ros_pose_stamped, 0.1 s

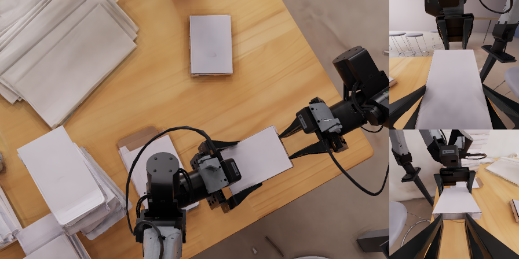R 292 -141 116, 9 91 -40, 99 -12 -6, 40. L 307 -53 80, -12 -97 -23, -99 12 2, 87. Camera 206 120 1264, 17 -11 -98, -52 -86 0
right_pose: {position: {x: 0.2918, y: -0.1411, z: 0.1163}, orientation: {x: -0.638, y: -0.541, z: -0.394, w: 0.382}}
right_gripper: {position: 0.0402}
left_pose: {position: {x: 0.3069, y: -0.0531, z: 0.0799}, orientation: {x: 0.525, y: -0.583, z: 0.406, w: 0.469}}
left_gripper: {position: 0.0865}

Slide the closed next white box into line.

right_pose: {position: {x: 0.3027, y: -0.1736, z: 0.1305}, orientation: {x: -0.634, y: -0.557, z: -0.395, w: 0.363}}
right_gripper: {position: 0.0604}
left_pose: {position: {x: 0.3091, y: -0.0573, z: 0.0897}, orientation: {x: 0.542, y: -0.570, z: 0.421, w: 0.451}}
left_gripper: {position: 0.0830}
